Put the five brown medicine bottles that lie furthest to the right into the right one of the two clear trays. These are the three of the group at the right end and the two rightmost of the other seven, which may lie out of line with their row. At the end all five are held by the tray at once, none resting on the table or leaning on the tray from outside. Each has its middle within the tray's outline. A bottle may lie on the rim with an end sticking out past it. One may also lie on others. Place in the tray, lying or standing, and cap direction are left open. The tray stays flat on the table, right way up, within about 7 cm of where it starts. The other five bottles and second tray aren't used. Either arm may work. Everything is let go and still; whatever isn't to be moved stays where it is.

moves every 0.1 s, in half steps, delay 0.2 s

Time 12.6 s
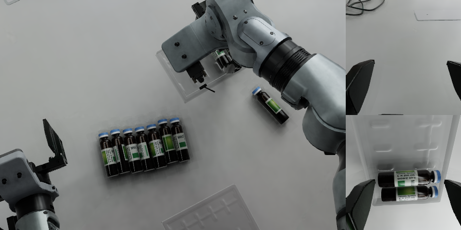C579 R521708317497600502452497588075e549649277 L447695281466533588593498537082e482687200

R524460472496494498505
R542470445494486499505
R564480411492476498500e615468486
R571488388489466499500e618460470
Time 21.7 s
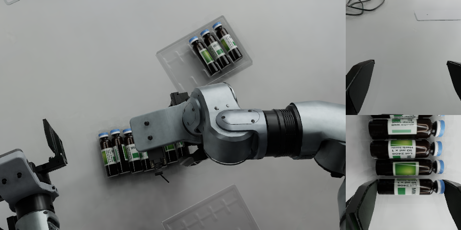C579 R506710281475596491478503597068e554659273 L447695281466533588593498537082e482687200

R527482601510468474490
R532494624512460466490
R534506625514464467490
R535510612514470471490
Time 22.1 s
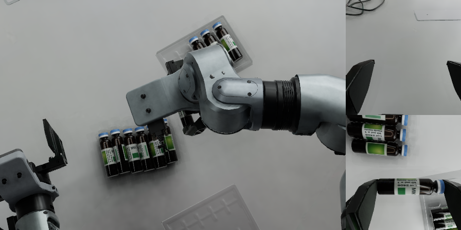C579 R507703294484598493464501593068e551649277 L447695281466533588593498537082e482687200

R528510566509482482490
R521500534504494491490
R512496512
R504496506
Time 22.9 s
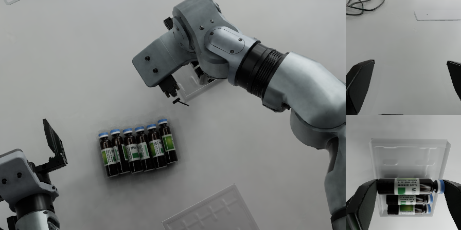C579 R511704311498600498449501586068e544646277 L447695281466533588593498537082e482687200

hold
hold
hold
hold
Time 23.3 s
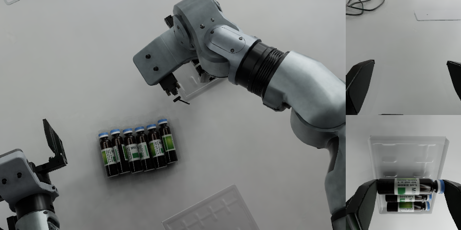C579 R512704311499600499449501586068e543646277 L447695281466533588593498537082e482687200

R496514498
R495528496
R497534496
R501534498
R500520500500502500514
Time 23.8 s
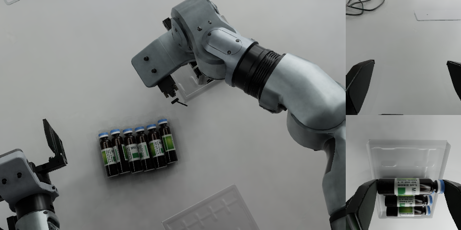C579 R511706311499600498449501586068e542647277 L447695281466533588593498537082e482687200

R503508499500502500507
R503500499
hold
R500482496
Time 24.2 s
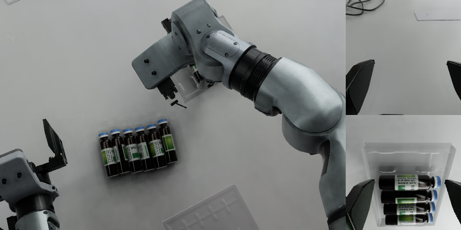C579 R511708311499600498450501587076e542648276 L447695281466533588593498537082e482687200

R499462497
R487460463495508506505
R473468427490516515505
R457480380484528525500
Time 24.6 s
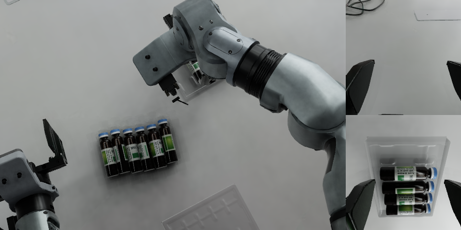C579 R512704311499600499451500587076e544646277 L447695281466533588593498537082e482687200

R448486353481536531500
R451492361484536530500e509538491
R458494387487532527500
R478510434490518515500
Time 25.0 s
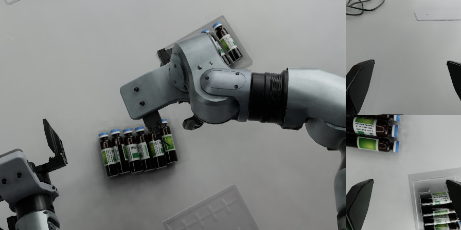C579 R505702291485599492466502594079e549648277 L447695281466533588593498537082e482687200

R491522472496508509500
R496516498
R494508495
R494500499
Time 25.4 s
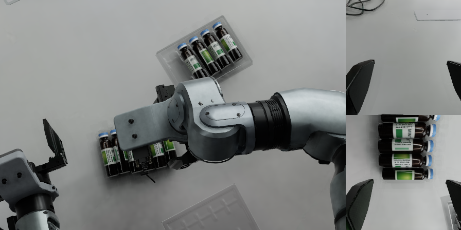C579 R502704280476597489477505597079e549654275 L447695281466533588593498537082e482687200

R496500498
hold
hold
hold
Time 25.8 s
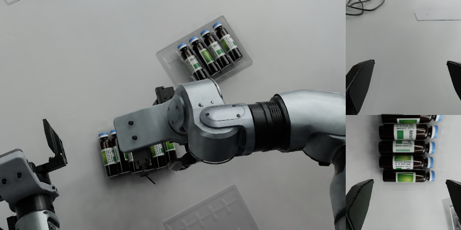C579 R502705279476596489476505597079e549655275 L447695281466533588593498537082e482687200

hold
hold
hold
R500512500
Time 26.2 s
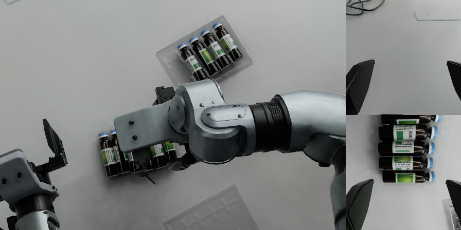C579 R501705279475596489477505597079e549655275 L447695281466533588593498537082e482687200

R503524504500502500500
R505538504
R502544505
R501532503
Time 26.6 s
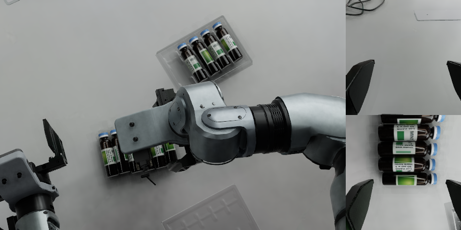C579 R501707279474596489477505597079e549657274 L447695281466533588593498537082e482687200

R503520504
R504508502501500498475
R502504501499500497475
R503502499499500497487
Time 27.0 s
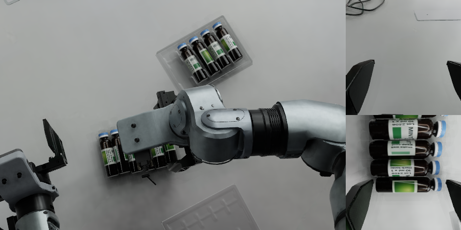C579 R501712280474596490477504597074e550660273 L447695281466533588593498537082e482687200

R503500499499500497488
R503478499501500498488
R503456499
R508454526502488490490
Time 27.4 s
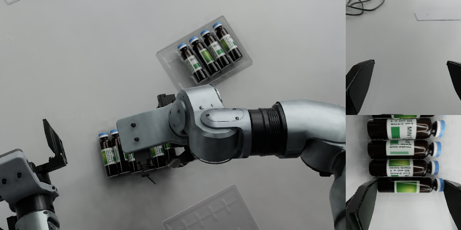C579 R501712280474596490478504597068e549659273 L447695281466533588593498537082e482687200

R514462555505480485490
R526484594510470474490
R532496615512464466490
R533506617515464467490
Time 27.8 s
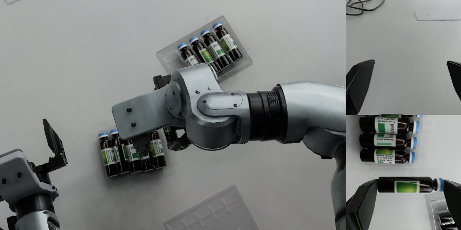C579 R502703287480598492470501595068e548651276 L447695281466533588593498537082e482687200

R534510605514470471490
R527508564509484482490
R519500535504494491490
R511498514
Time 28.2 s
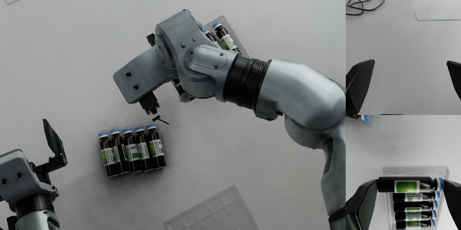C579 R505704305496600497450501587068e541645277 L447695281466533588593498537082e482687200

R506496510
R504496506
R506496507
R504496506
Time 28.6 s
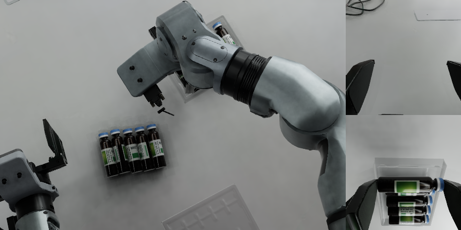C579 R506704307498600497448501586068e540645277 L447695281466533588593498537082e482687200

R503496504
R501498503
hold
hold
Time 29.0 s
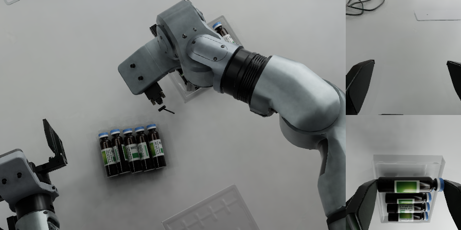C579 R507704308499600498449501586068e540645276 L447695281466533588593498537082e482687200

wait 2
R498514499
R497528501500504500490
R500534500
R504532502
R505518503500500500514
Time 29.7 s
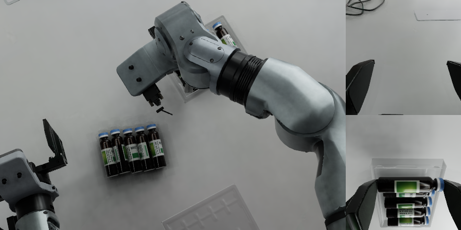C579 R506706308499600498450501586068e539646276 L447695281466533588593498537082e482687200

R504506502500500500507
R506500501
R506500501
R503482499
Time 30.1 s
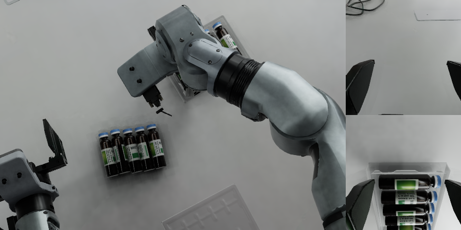C579 R506709308498600498450501587076e538647275 L447695281466533588593498537082e482687200

R501462498
R507438494498500499507
R512428488496498498507
R519430483
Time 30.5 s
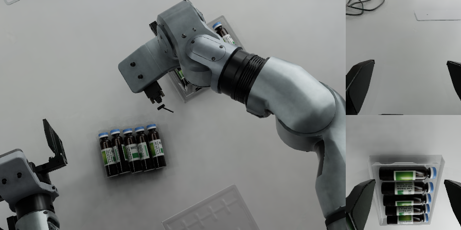C579 R507704309499600499451500587076e540645276 L447695281466533588593498537082e482687200

R522438477494498499500
R517456477494500499500
R511470481494500499500e514464502
R503484488e504474500
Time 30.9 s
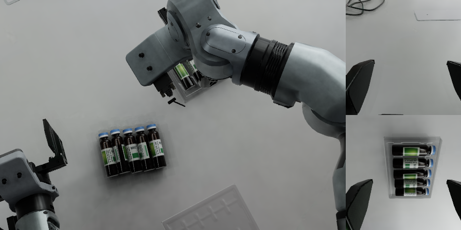C579 R511692307501600498451502587081e546638279 L447695281466533588593498537082e482687200

R505498494
R503508495
R501504498
R499504497
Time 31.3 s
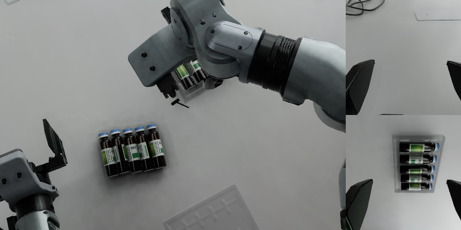C579 R512688306501600496451504587081e547634279 L447695281466533588593498537082e482687200

R499504497
hold
hold
hold
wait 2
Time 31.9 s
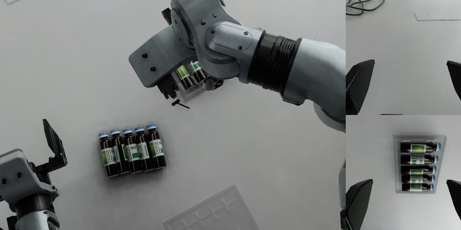C579 R512689306502600496451505587081e547634279 L447695281466533588593498537082e482687200

hold
hold
hold
hold
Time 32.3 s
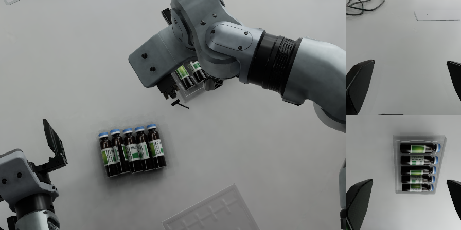C579 R512689306501600495451505587081e547634279 L447695281466533588593498537082e482687200

hold
hold
hold
hold
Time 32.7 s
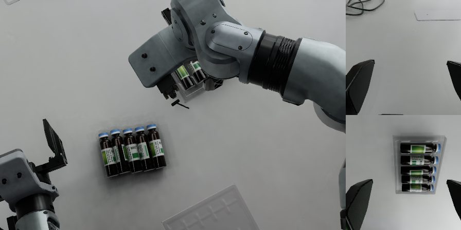C579 R512689306501600495451505587081e547634279 L447695281466533588593498537082e482687200

hold
hold
hold
hold
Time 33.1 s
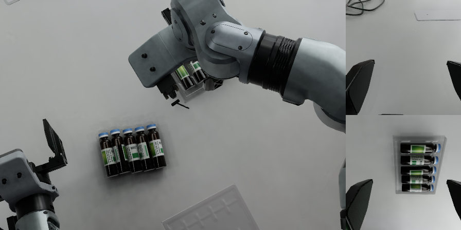C579 R512689306501600495451505587081e547634279 L447695281466533588593498537082e482687200

done
